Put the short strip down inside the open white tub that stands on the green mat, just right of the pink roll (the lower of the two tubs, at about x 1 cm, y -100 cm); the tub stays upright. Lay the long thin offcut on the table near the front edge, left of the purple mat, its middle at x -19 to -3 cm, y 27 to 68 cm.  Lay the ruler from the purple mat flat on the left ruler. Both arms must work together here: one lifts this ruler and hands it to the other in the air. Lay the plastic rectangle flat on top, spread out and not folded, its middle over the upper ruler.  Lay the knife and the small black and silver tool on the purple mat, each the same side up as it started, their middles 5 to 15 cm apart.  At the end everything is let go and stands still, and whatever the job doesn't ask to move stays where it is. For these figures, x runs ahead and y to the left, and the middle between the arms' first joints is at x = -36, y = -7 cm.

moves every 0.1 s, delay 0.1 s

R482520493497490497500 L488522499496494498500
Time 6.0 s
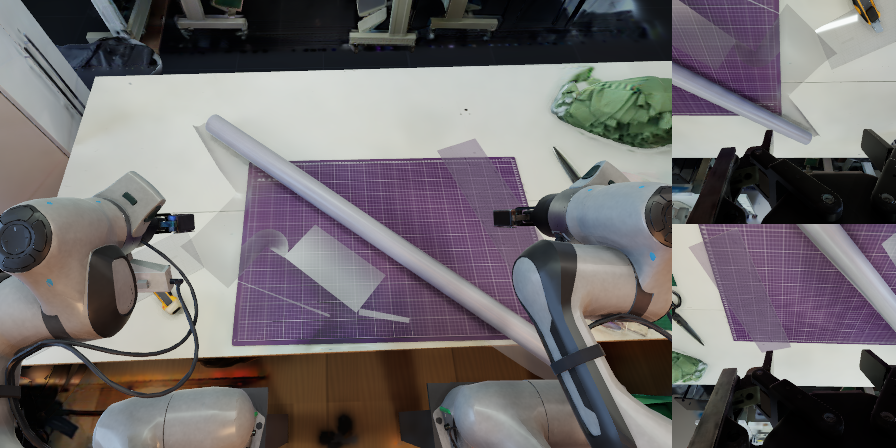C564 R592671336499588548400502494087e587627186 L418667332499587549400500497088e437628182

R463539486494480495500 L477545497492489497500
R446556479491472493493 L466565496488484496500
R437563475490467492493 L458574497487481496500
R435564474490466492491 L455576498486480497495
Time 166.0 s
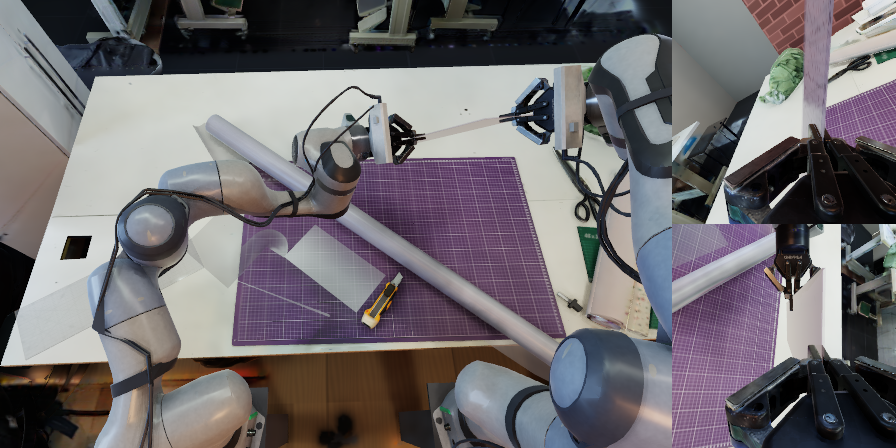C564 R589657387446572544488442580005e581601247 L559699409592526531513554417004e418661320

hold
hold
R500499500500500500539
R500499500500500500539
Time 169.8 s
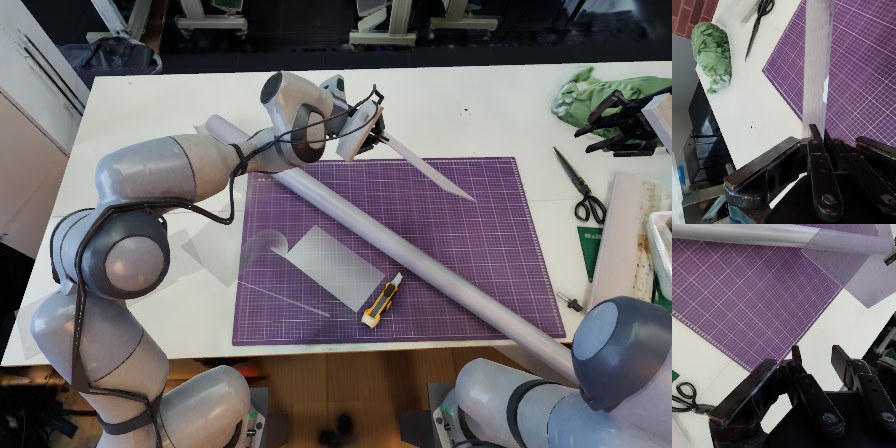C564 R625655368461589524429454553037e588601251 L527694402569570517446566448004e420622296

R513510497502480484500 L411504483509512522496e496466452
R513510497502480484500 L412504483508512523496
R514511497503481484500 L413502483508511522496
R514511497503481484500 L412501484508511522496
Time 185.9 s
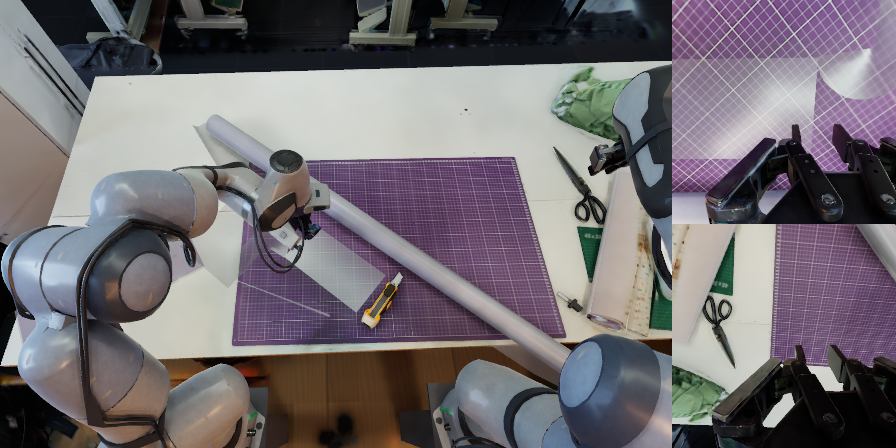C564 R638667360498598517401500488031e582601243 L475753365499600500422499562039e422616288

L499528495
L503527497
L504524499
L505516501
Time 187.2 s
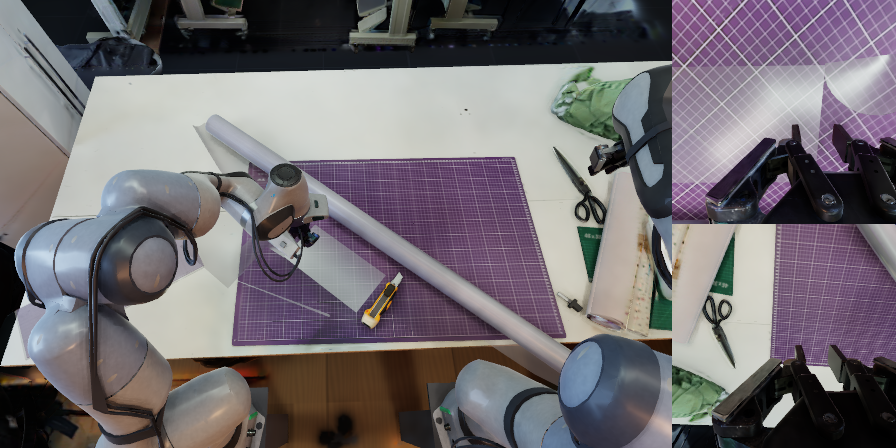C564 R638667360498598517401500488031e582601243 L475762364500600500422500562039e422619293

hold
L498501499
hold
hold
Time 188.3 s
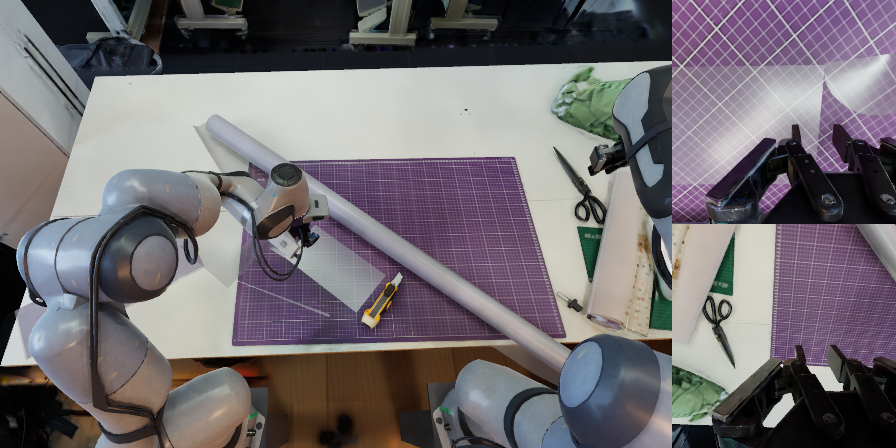C564 R638667360498598517401500488031e582601243 L474763363499600500422500563039e421620294

L502512500
L504510501
L504508501
L504507500
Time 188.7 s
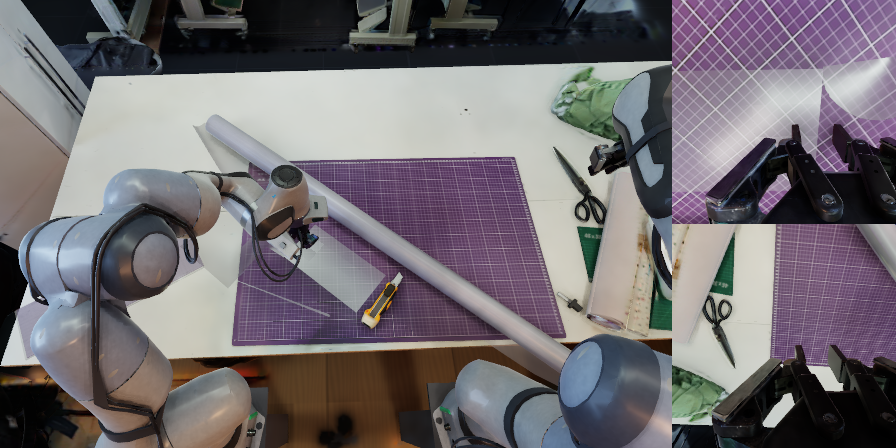C564 R638667360498598517401500488031e582601243 L473764363499600500422499563039e421621295

L504507500500500498462
L504507500500500498462
L504507500500500498462
L499505500500499499478
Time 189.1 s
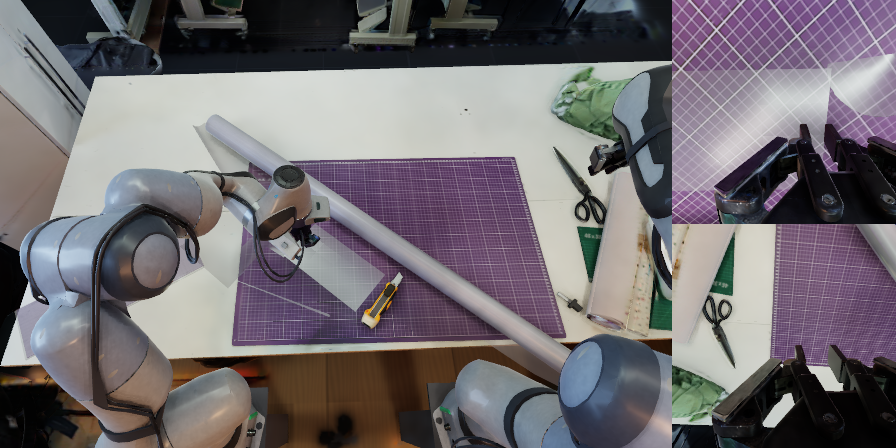C564 R638667360498598517401500488031e582601243 L474763363499600500423499563009e422620295

L501506498500499498492
L501505498500499498492
L501505498500499498492
L501505498
L501505498
L501505498
L501505498
L501508498
L501508498
L501508498
L501508498
L501508498
L501508498
L500500500500500500491
hold
L500499500
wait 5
L498487501
L496476503
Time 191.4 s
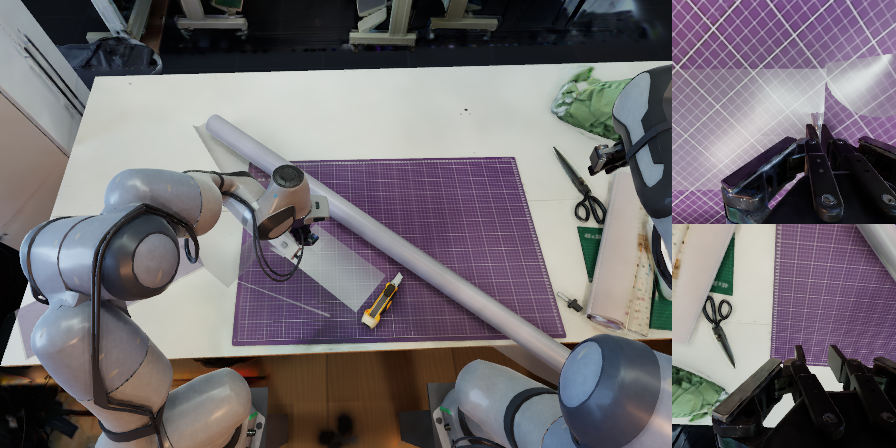C564 R638667360498598517401500488031e582601243 L474764364499600500422499563009e421620294

L490464505
L484454506500499500491
L473450506500498500491
L464451505500497500491
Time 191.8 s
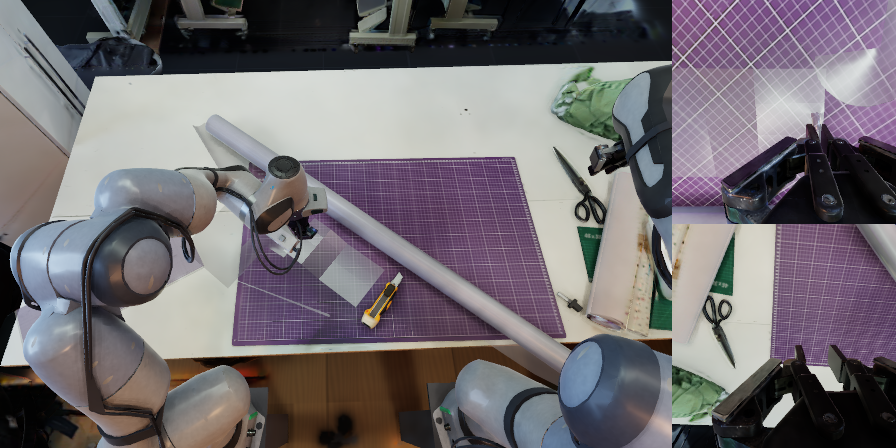C564 R638667360498598517401500488031e582601243 L472755367501600500421500561009e420617290

L452460503500494501491
L444470500499491501491
L436482496499487501491
L431491492499484501491
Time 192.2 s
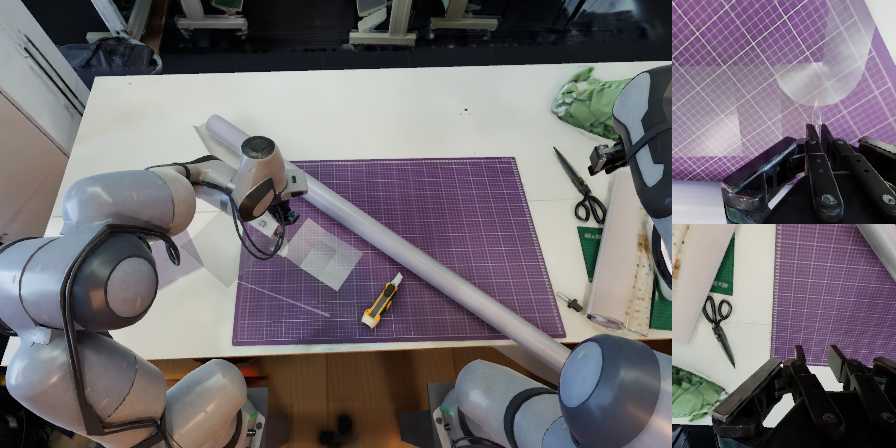C564 R638667360498598517401500488031e582601243 L457745372500600501415500552009e418613282

L428495488499482500491e507485474
L427496487499480500491e509486475
R505524487498492499500 L426495485500479500491
R509547473496485498500 L427493483501477501491
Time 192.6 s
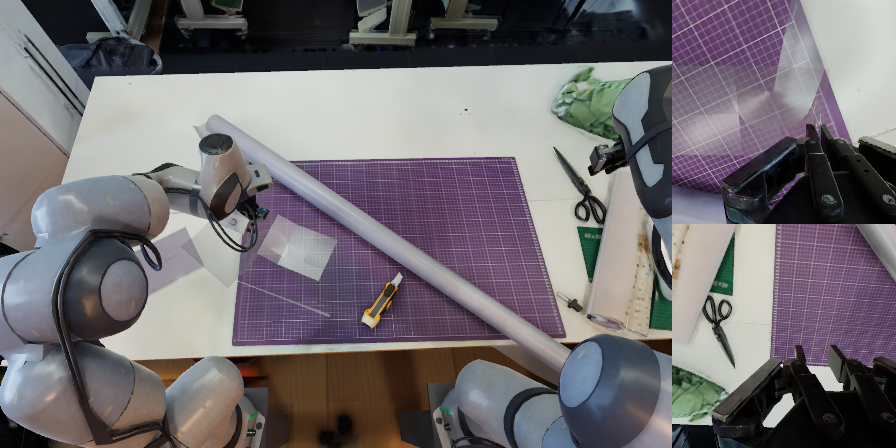C564 R638667360498599517401500487031e582601243 L435746370501600498406501533009e416611278

R514569461495478497500 L429492479502476501491
R517580454495476496500 L429493476502474501491
R517583450495474495500 L430493473502471501491
R515581449495474495500 L431493471502469501491
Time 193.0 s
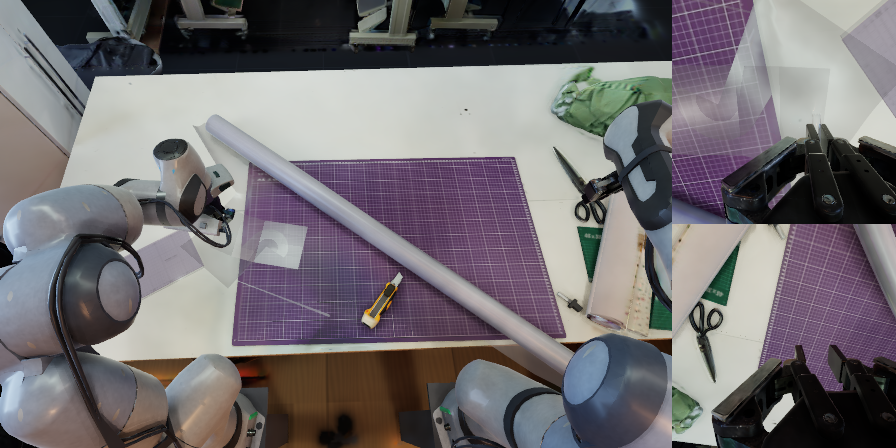C564 R642689349496599510406500465031e583601242 L412746366501600498400501508009e415609273

R514578450495473495500 L434493468502467501491
R514576451495473495500 L436493467502467502491
R515572455495473495495 L438493465501466502491
R517570459495473495495 L441492464501466501491
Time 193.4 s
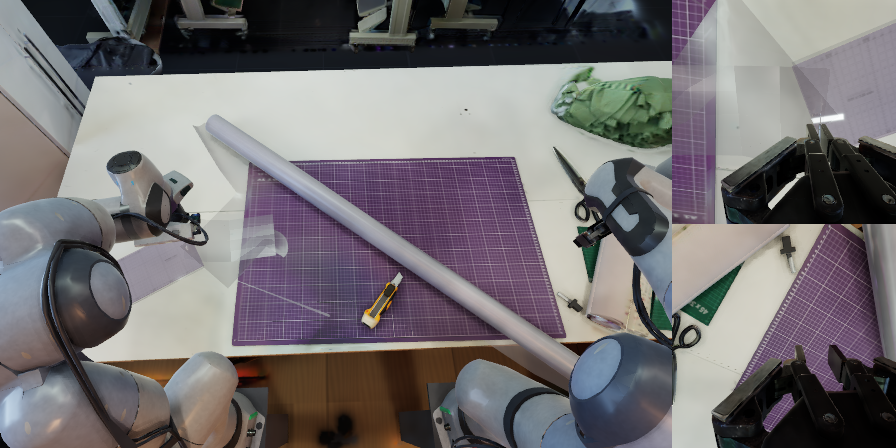C564 R646712334497600504418500442031e585601242 L390746358501600498403500475009e413608269

R521568465496479496500 L442492463502472501491
R524567470497485497500 L443492462502477501491
R530567474498491498500 L442491460502486501491
R533566476498494498500 L442491459502491501491
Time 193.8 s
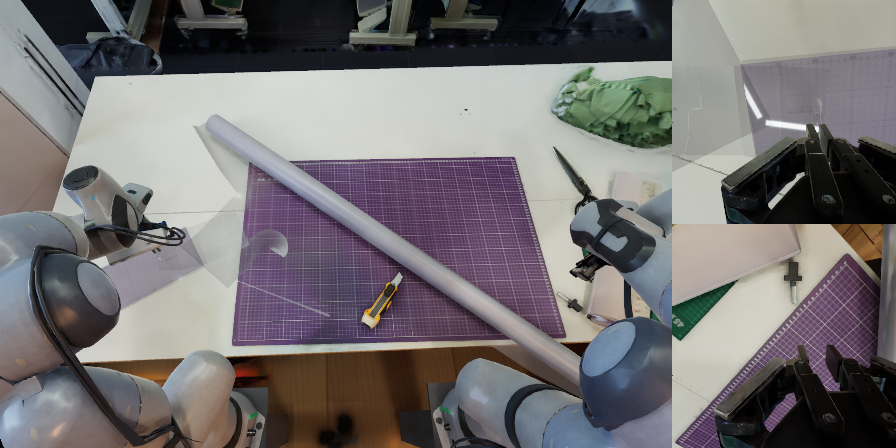C564 R652730324499600501429500430026e589601247 L371746348500600498412499452009e411607266

R535564479498496498500 L443491459502496500491
R535562482499497499500 L444491460
R524544489 L446494463
R515528495 L448497467
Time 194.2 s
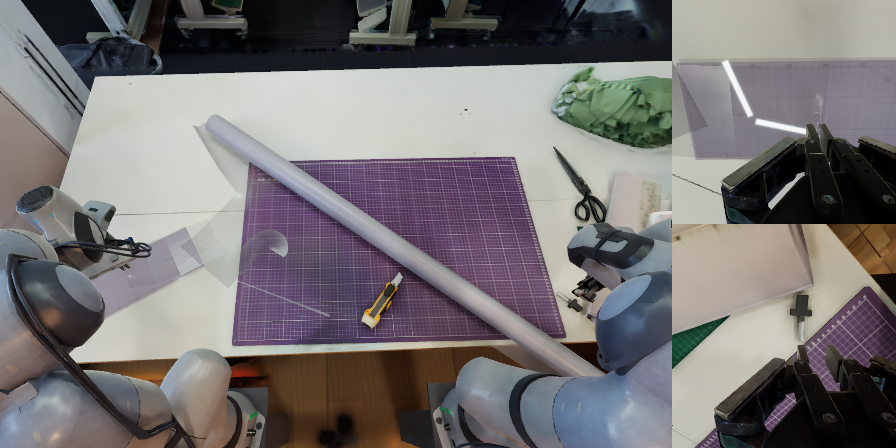C564 R660748318500600500430500428026e596603257 L353746335500600497414499448009e408607263

R509512501 L450503471503501500491
R506502505 L450510474503502500491e480508500
R505499505 L450518477503502499491e472512503
R504499504 L450524478502502499491
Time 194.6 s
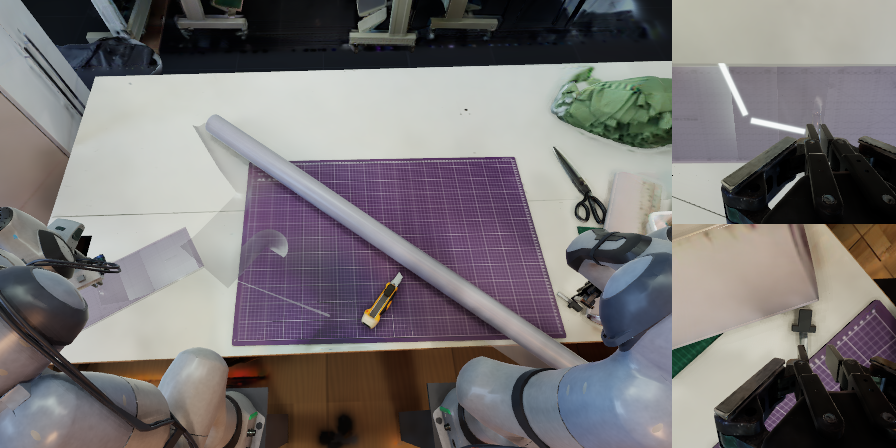C564 R662750317500600500431500428026e599604262 L337748323499600498415498448009e403609261

R502500503 L453528482502502499491
R501501501 L453529483502502499491
L455526484502502500491
L456523484502502500491
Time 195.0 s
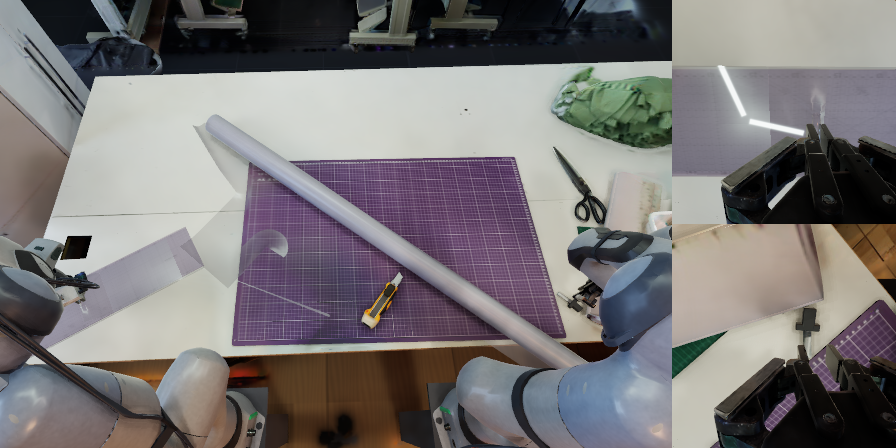C564 R663750318500600501432500427026e599604262 L325756316501600498415500447009e394614261

L461517486502503501491
L466513488502503501491
L476506494502503501491
L485501499502502501491
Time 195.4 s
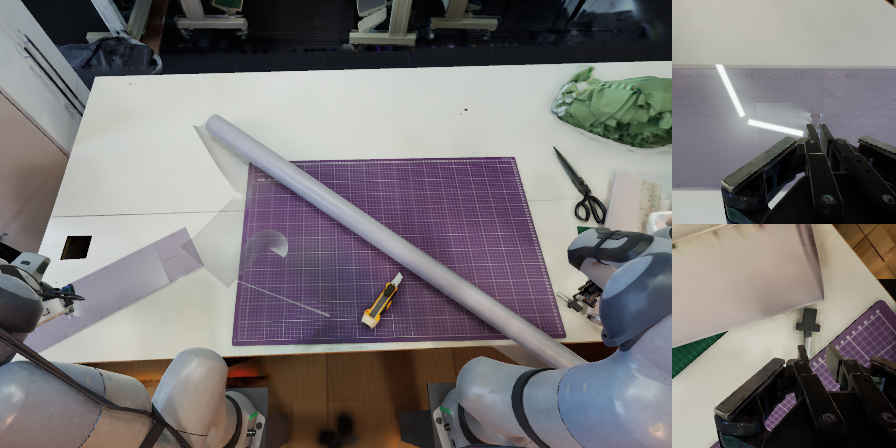C564 R663750318500600501432500427026e600604262 L316762311501600498415500447009e386618261

L491497502502502501491
L494497501501502501491
L495497501
L495497501
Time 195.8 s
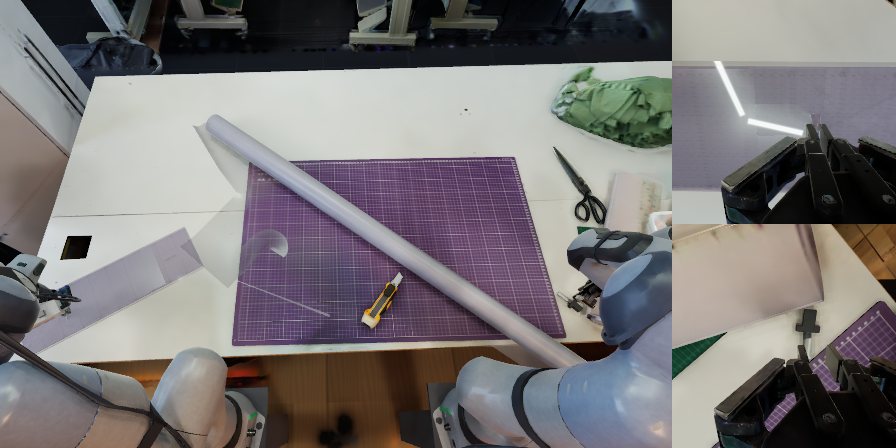C564 R663751318500600500432500427026e600604262 L315762311501600499415500447009e385619261

L496497501
L497498500
L498499500
hold
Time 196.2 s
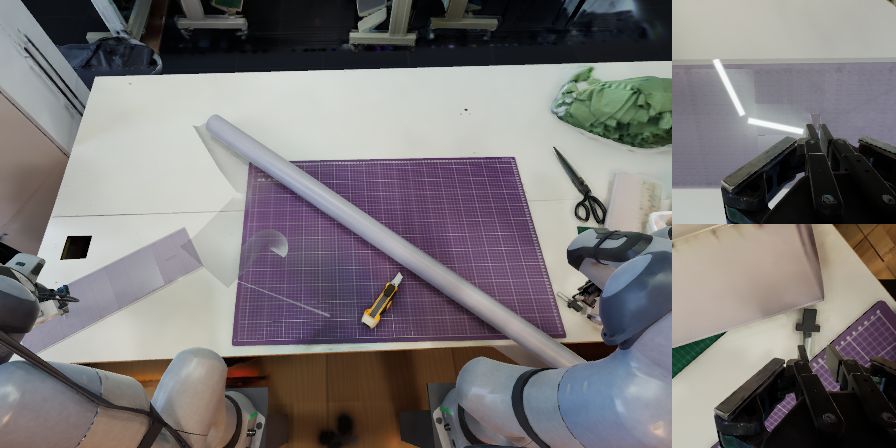C564 R663751318500600500432500427026e600604262 L313762312500600499414500449009e385619261

hold
hold
hold
hold
R499510502 L501500500500500500518
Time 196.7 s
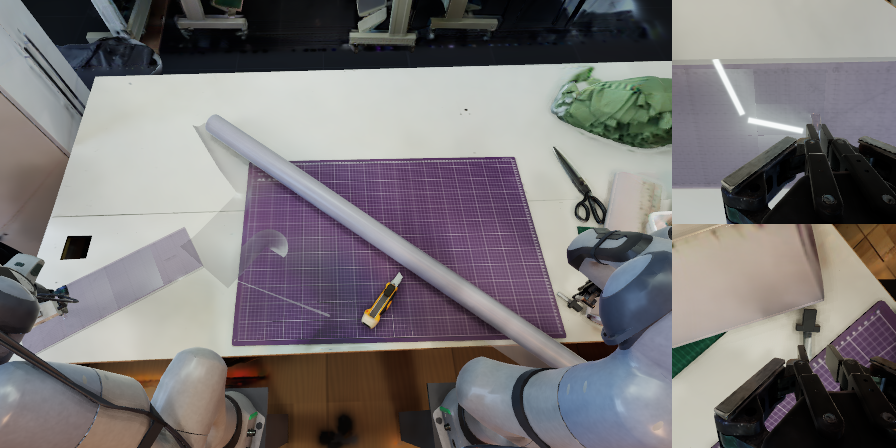C564 R663751318500600500432500427026e600604263 L313762311500600499414500449009e385619261

R497520504 L501500500500500500518
R497526504 L501500500500500500518
R496529503 L501500500500500500508
R497527501 L501482500
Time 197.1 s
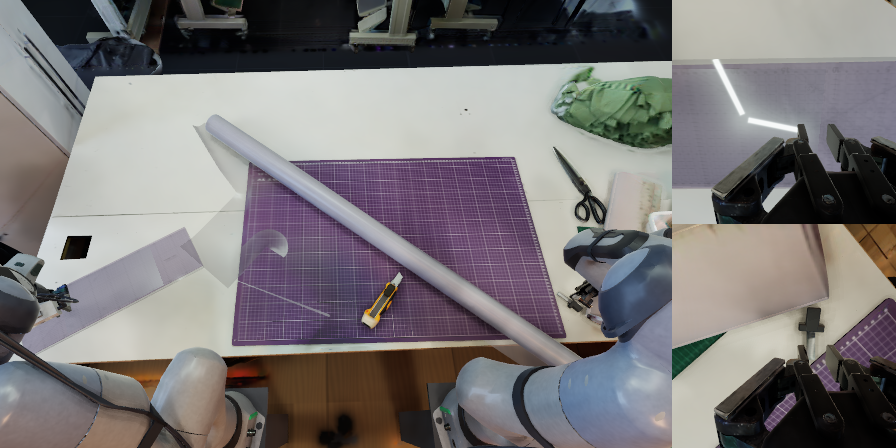C564 R662755319500600501431501428026e602606266 L313762311500600499414500449027e386619261

R497523501 L501464500
R498518502 L501444502
R499514503 L503428503
R500511503 L503418509
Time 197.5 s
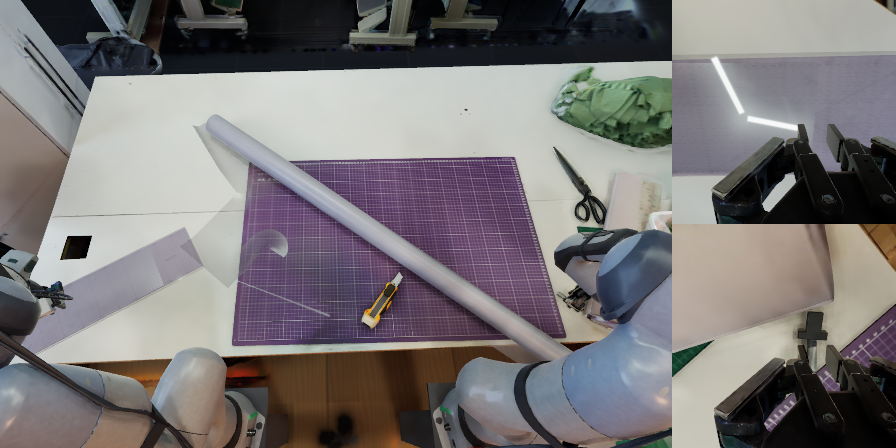C564 R662761318500600500431501428026e604608271 L311752313499600500414499449027e390616260

R500509503 L503416516
R500508503 L502415523
R500508503 L501416528
R500506502 L502441521
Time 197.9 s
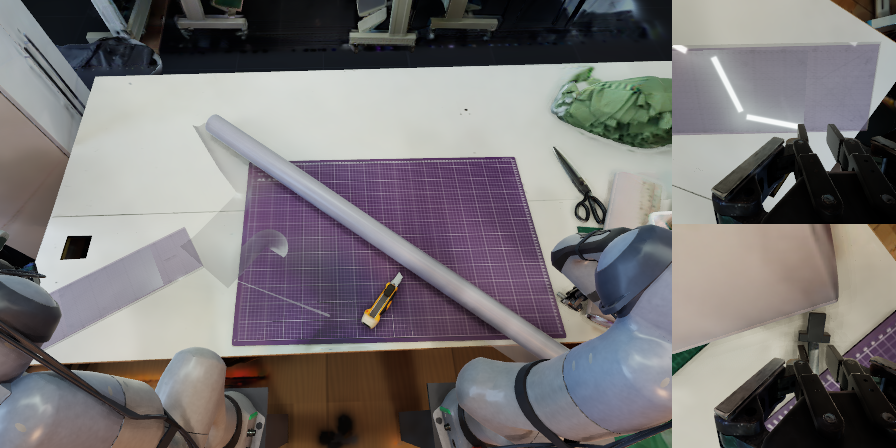C564 R662764318501600500431501427026e605609273 L310728318498600499414498450027e399610258

R501505502 L503466513
R501503502 L506488506501499497500
R501502502 L507499503501499497500
R500502502 L508500503501499497500
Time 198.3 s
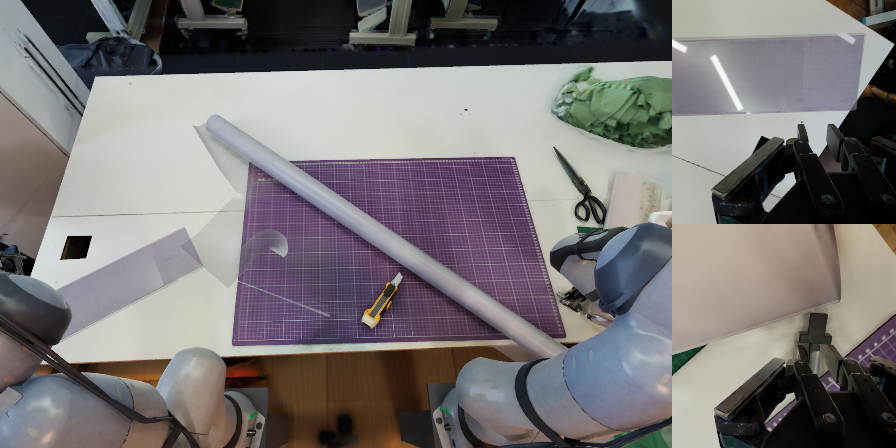C564 R662764318501600500431501427026e606609274 L309719321497600499413497450027e402609258

R500502502 L507500503501499497500
R500502501 L506499502
L504499502
L502498501
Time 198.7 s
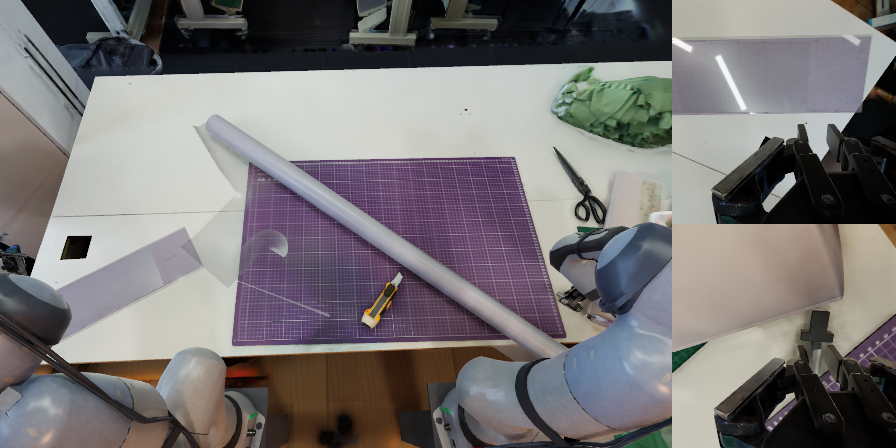C564 R661765319500600500432500427026e606609274 L311720321500600500414500449027e402609258

L500498500
L499498499
L499498499
L499498499
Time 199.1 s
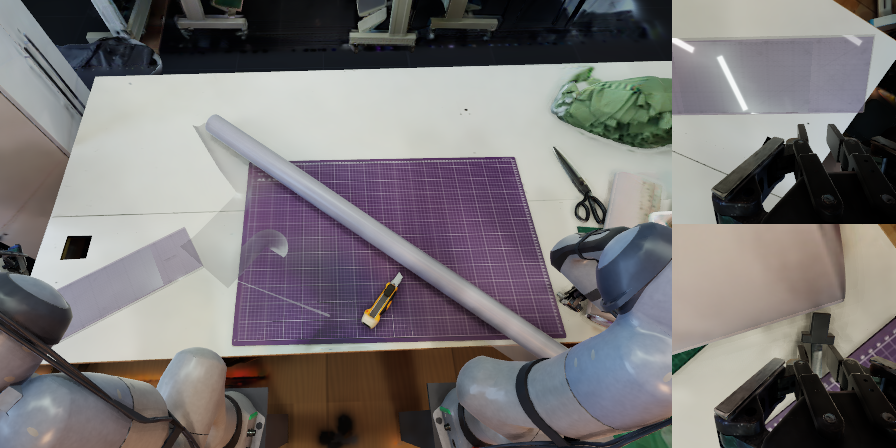C564 R662765319500600500432500427026e606610274 L311720321500600500414500449027e402609258

L500498500
hold
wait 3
R500500500500500500473
R500500500500500500473
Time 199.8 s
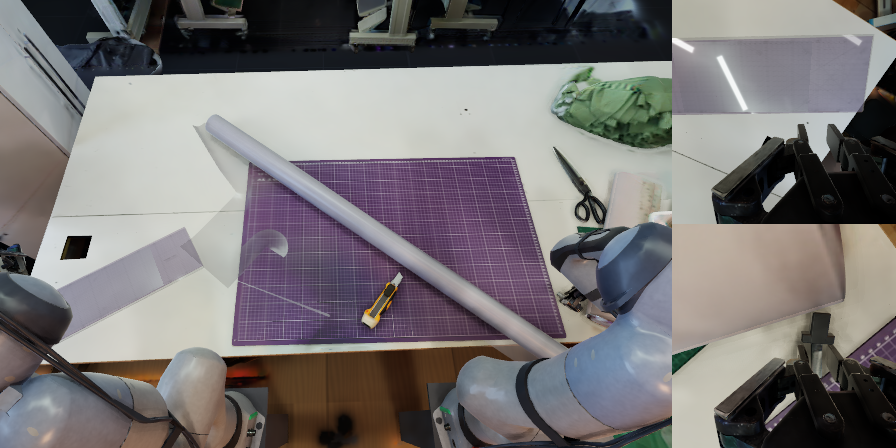C564 R662765319500600500432500427026e606610274 L311719322500600500414500449027e402609258

R500500500500500500474
R499498499499500500489
R499498499499500500489
R499498499499500500489
R499498499
R499498499
R499498499
R499498499
R499498499
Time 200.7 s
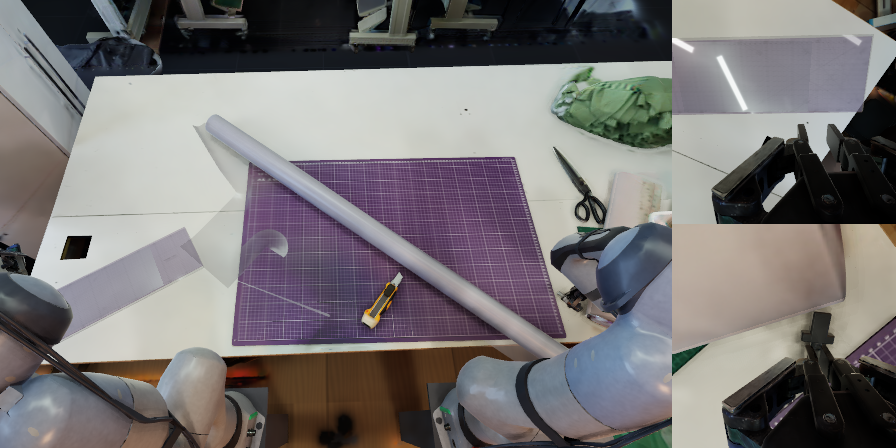C564 R662765319500600500432500427011e606609274 L311719322500600500414500449027e402608258

R499498499
R499498499
R500498499
R500498499
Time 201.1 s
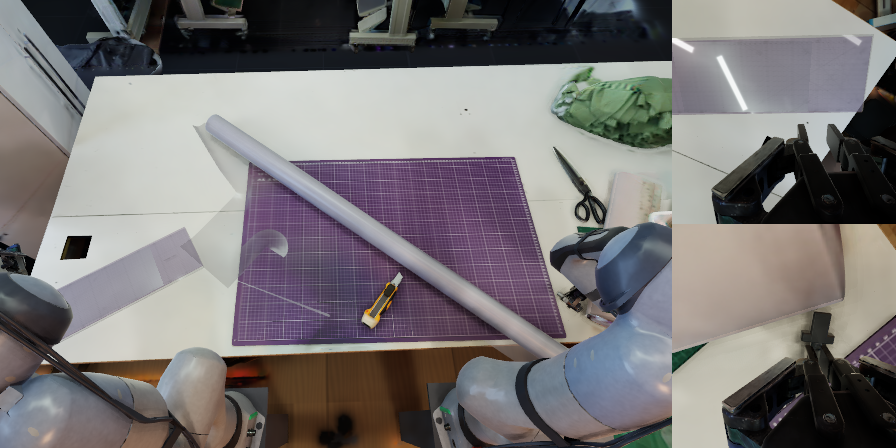C564 R662765319500600499432500427011e606609274 L311719322500600500414500449027e402608258

R500498500
R499498500
R499498500
R499498500
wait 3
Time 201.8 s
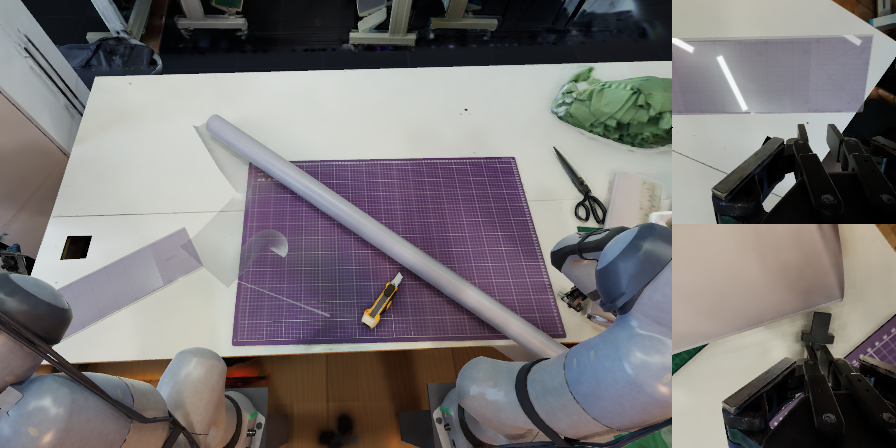C564 R662764319500600500432500427011e606609274 L311719322500600500414500449027e402608258

hold
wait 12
R494489504
R488479507
R478458511
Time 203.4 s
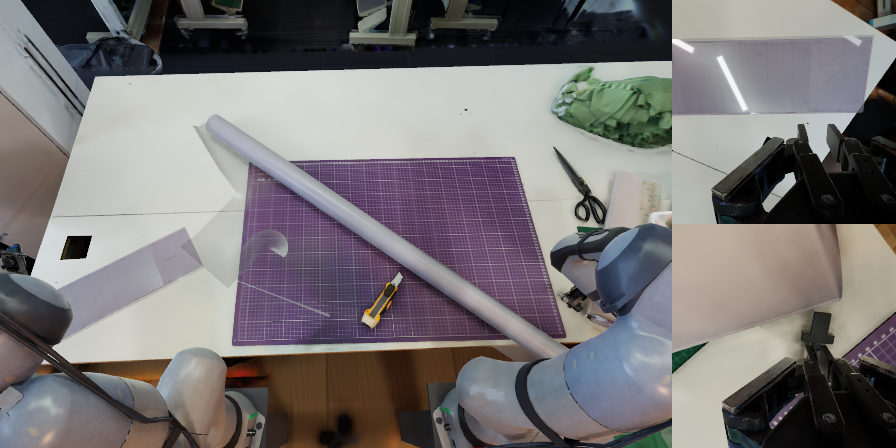C564 R661763319501600499432500427011e604608271 L311719321500600500414500449027e402608258

R471441514
R462430518
R455425520
R444438526503495500490
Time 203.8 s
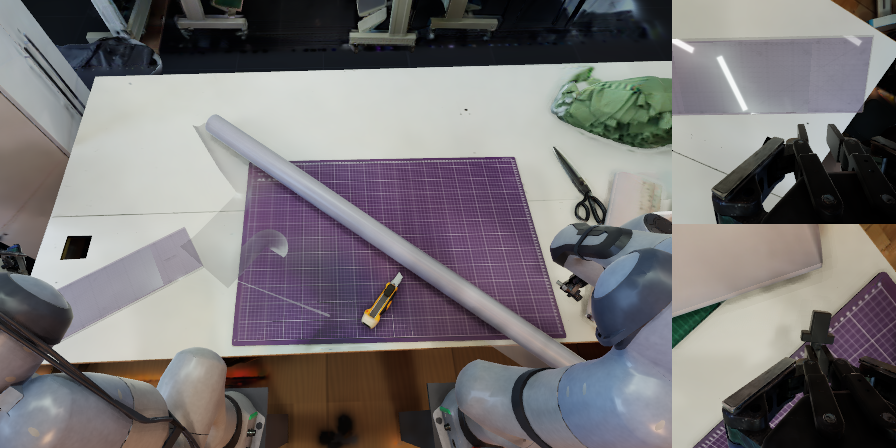C564 R652746325500600498431499427011e596603260 L311719321500600500414500449027e402608258

R435453532502490500490
R426473539501486500490
R422486543500484500490
R420494546500484500490
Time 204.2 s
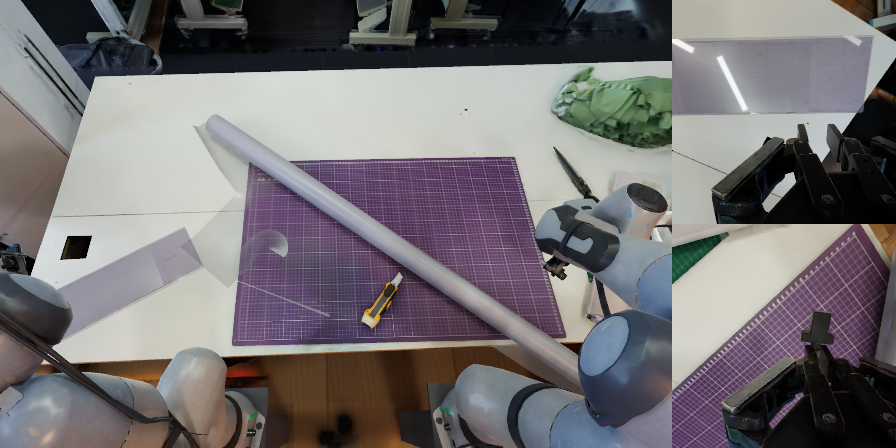C564 R632733334501600500441501419011e587601248 L311719321500600500414500449027e402608258

R420497548499484501490
R420497546499484502490
R420496545499484503490
R419498541499484503490
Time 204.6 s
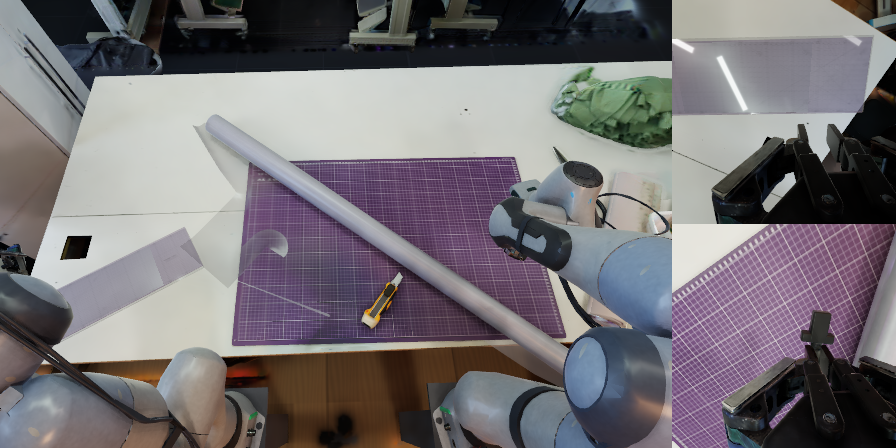C564 R608731345503600501457502410011e584601248 L311719321500600500414500449027e402608258

R418501537499485503490
R416506529499486503490
R414509522498487503490
R413511513498489503490
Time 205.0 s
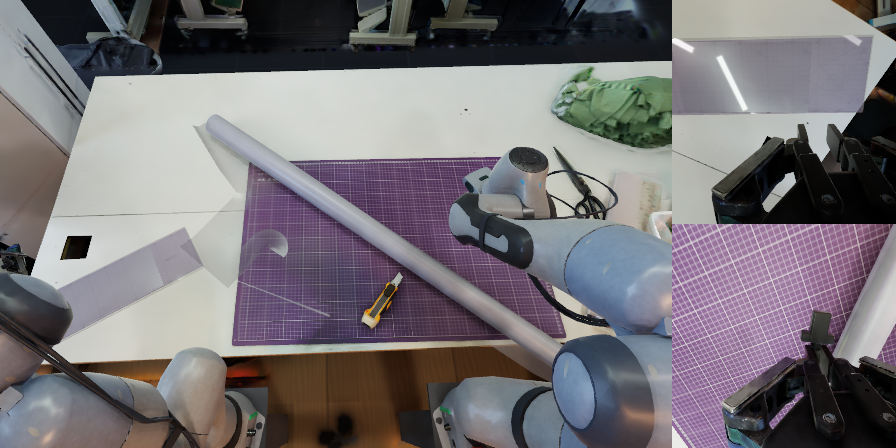C564 R584731351503600501472502404011e582601250 L311719321500600500414500449027e402608258

R411513506498490504490
R410515497499491504490
R409517491499491504490
R408519484499491504490
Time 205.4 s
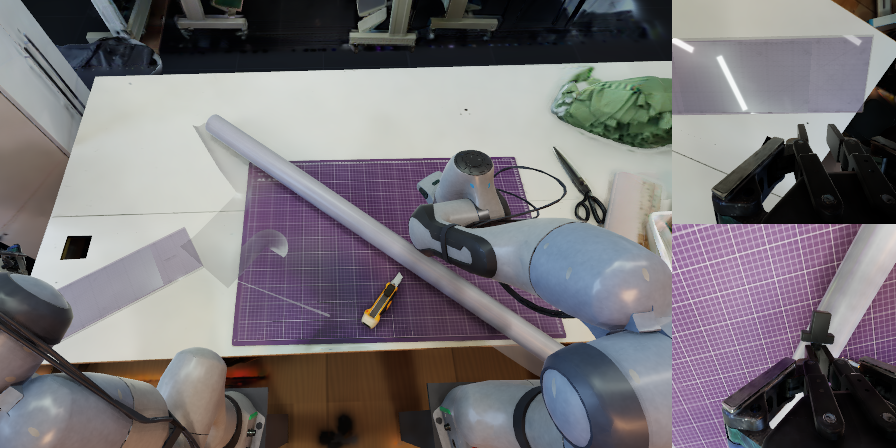C564 R560733348504600500483501401011e578601252 L311719321500600500414500449027e402608258

R407521477499491504490
R407523472499492504490
R407523470499492504490
R407524469499492504490
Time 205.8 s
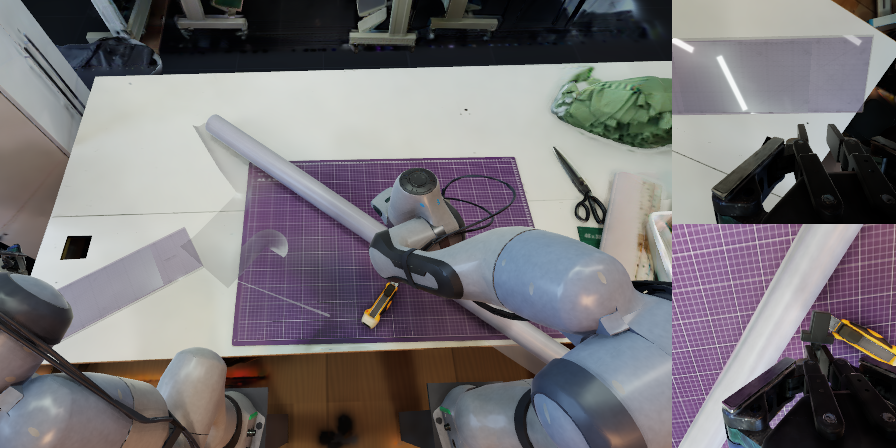C564 R535737339504600501493501400011e575602254 L311719321500600500414500449027e402608258

R406523469498491504490
R422525474498492504490
R437526480498493503490
R461533485498496503490
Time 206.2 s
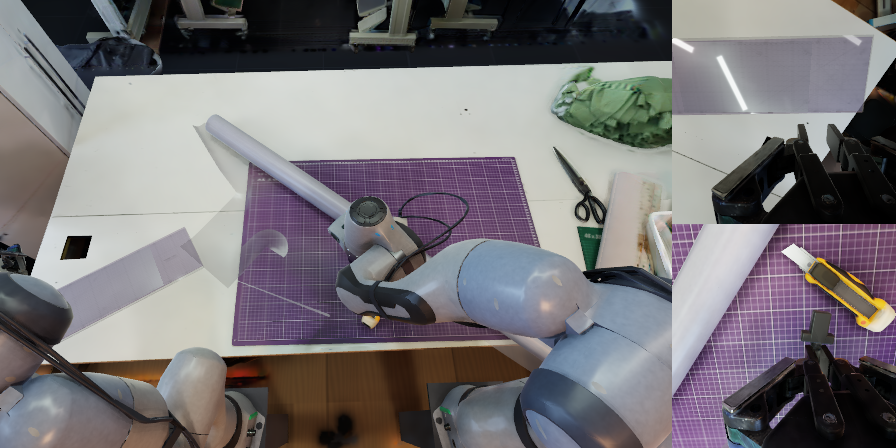C564 R514743328503600502502502400011e571603258 L311719321500600500414500449027e402608258

R478539487498498503490
R490541488498500504490
R497542486498500503490
R498537490498500503490
